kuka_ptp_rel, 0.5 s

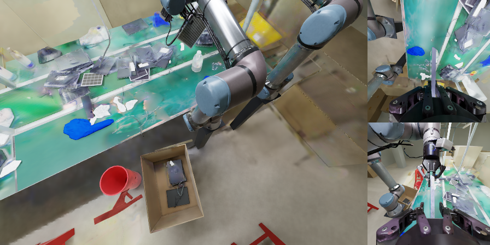R joints 97 -90 83 -79 -38 86, 430 130 1262, -14 78 -62, 99 17 0, 48. L joints 90 -103 90 -85 -127 77, 413 240 1256, 11 -60 -79, 98 18 0, 12. Camera -263 629 1728, 34 -17 -93, -46 -89 0

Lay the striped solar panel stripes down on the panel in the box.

R: PTP_REL {A1 -1.24, A2 -0.01, A3 -1.62, A4 3.23, A5 -0.11, A6 -2.02}
L: PTP_REL {A1 0.00, A2 0.00, A3 -0.01, A4 -0.01, A5 -0.06, A6 0.00}
L: GRIP(0.0)
